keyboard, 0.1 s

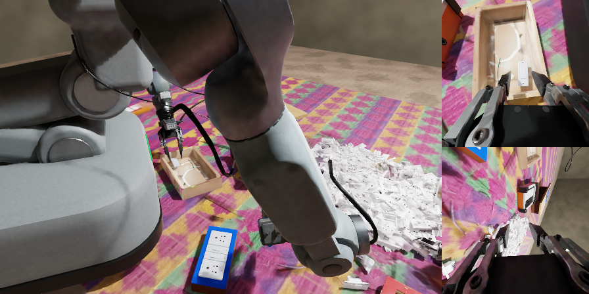R 179 493 555, 10 51 85, -14 -84 52, 43. L -172 618 950, 24 80 -55, -93 2 -38, 44. Camera 663, 0 51 86, 100 0 0

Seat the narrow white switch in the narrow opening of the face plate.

L> d1 f2 s1 x1
